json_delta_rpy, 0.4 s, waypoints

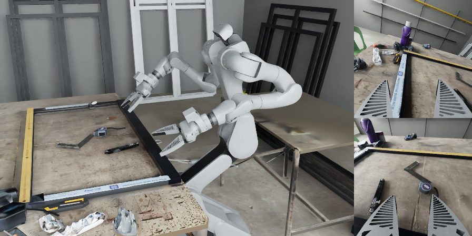R 314 -324 165, 71 27 -65, 34 -94 -1, 87. L 212 256 187, 92 -1 -39, 12 -94 30, 119. Base. Camera 397 1692 832, -17 -92 -34, -98 18 0

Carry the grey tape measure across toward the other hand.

{"right": {"position": {"x": 36.5, "y": -9.9, "z": -17.8}, "rotation": {"roll": -2.2, "pitch": 8.6, "yaw": 10.0}, "grip": 0.75}, "left": {"position": {"x": 0.1, "y": 0.0, "z": 0.0}}, "base": {"forward": 0.1, "left": 0.0, "turn_left": -0.1}}
